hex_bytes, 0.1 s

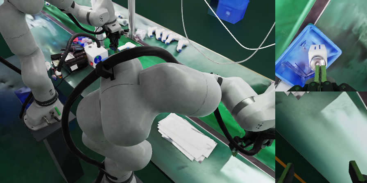R 417 778 450, -1 100 -1, 99 1 14, 86. L -130 836 1199, 15 99 -6, -18 -3 -98, 0. Camera 1040, 0 71 71, 100 -1 0

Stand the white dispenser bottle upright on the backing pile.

8008008008008008000007D07EA82781B805804885
